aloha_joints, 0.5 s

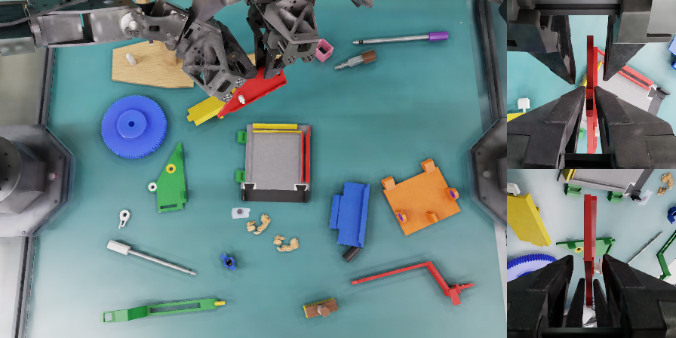R joints -29 29 -18 29 84 127, 145 2 172, -44 23 -87, -86 -38 34, 21. L joints 23 0 27 -30 28 16, 137 26 180, 0 -67 -75, -86 -38 34, 5. Camera -156 -7 792, 22 4 -97, 0 -100 -5
[0.405, 0.004, 0.468, -0.521, 0.495, 0.282, 0.06, -0.497, 0.500, -0.320, 0.509, 1.470, 2.216, 0.29]

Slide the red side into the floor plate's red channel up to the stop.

[0.405, 0.004, 0.468, -0.521, 0.495, 0.282, 0.00, -0.497, 0.509, -0.323, 0.508, 1.472, 2.214, 0.28]
